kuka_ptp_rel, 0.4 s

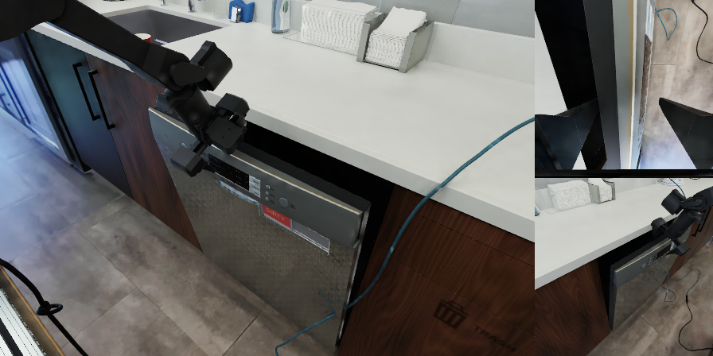R joints 3 127 88 -25 1 93, 513 27 -67, 45 0 -89, -89 0 -45, 86. Camera 122 -410 332, 60 49 -63, 64 -77 1

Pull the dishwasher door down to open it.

PTP_REL {A1 0.13, A2 -3.46, A3 -5.10, A4 -0.38, A5 0.01, A6 0.06}
